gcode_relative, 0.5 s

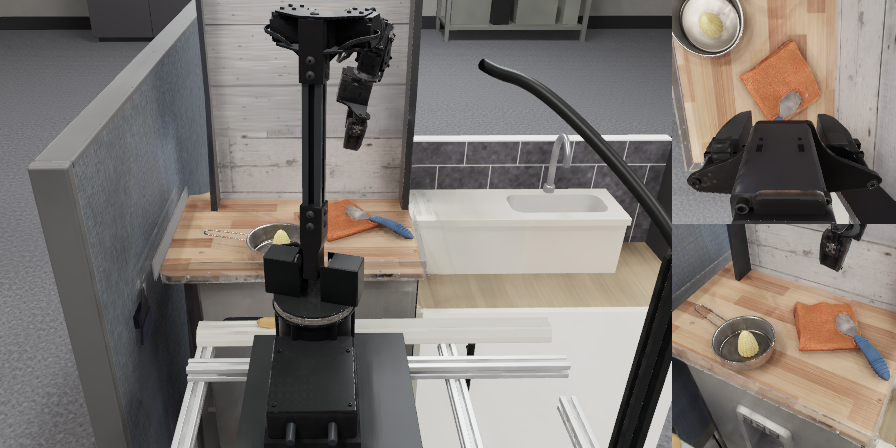R 317 -52 168, 14 21 -97, 99 -3 14, 56. Camera -604 -19 519, 88 -1 -48, -1 -100 0

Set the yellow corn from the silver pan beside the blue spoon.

G91 G1 X-37.2 Y47.4 Z-32.2 A-4.8 B4.3 C-0.2 S49.1
